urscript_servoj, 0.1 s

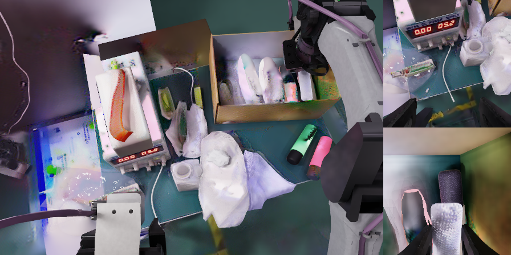R joints 4 143 133 -63 14 -5, 552 -233 92, 30 -22 -93, 7 -97 25, 26. L joints -73 61 60 -80 -38 -75, 149 97 223, 62 6 -78, 9 -100 -1, 56. Camera 149 -4 660, 36 6 -93, 7 -100 -3
servoj([0.0685, 2.4905, 2.3233, -1.1052, 0.2387, -0.0836]) # right
rq_move(182) # right
servoj([-1.2680, 1.0605, 1.0459, -1.3916, -0.6573, -1.3007]) # left
rq_move(95) # left

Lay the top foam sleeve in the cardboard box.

servoj([0.0542, 2.5637, 2.3433, -1.0953, 0.2428, -0.1003]) # right
rq_move(189) # right
rq_move(94) # left
